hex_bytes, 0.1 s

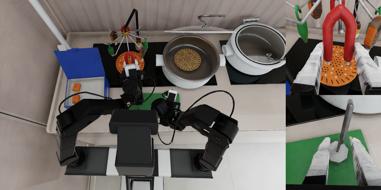R 136 770 301, 22 50 84, 97 -1 -25, 31. L -65 581 390, -17 3 98, 99 -1 17, 43. Camera 844, -1 93 37, 100 1 0

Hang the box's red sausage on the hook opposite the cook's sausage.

800800800800800800AEE7F07FD814800800800B1B
